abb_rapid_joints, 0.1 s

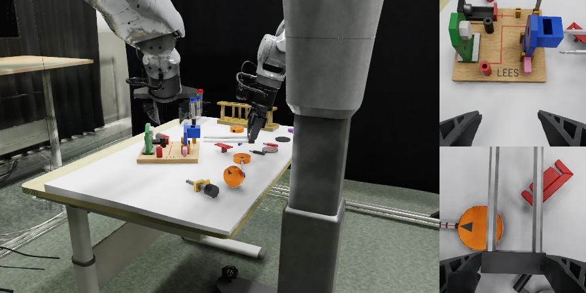R joints -26 -10 -32 -124 83 23 -29, 224 -254 62, 25 13 -96, 45 -89 -1, 53. L joints 15 -55 18 -106 -84 37 17, 371 -36 144, 22 -44 -87, -89 -46 1, 49. Camera -139 736 389, 41 -85 -32, -90 -43 0
T_ROB_R: MoveAbsJ [-26.2,-9.9,-32.0,-124.3,82.6,22.6,-28.6], vmax, fine, tool0;
T_ROB_R: g_MoveTo 53.4;
T_ROB_L: MoveAbsJ [15.0,-54.9,18.1,-105.8,-84.0,37.3,16.7], vmax, fine, tool0;
T_ROB_L: g_MoveTo 49.1;

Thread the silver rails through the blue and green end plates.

T_ROB_R: MoveAbsJ [-25.9,-10.2,-32.0,-124.0,82.9,22.7,-28.4], vmax, fine, tool0;
T_ROB_R: g_MoveTo 12.2;
T_ROB_L: g_MoveTo 49.9;
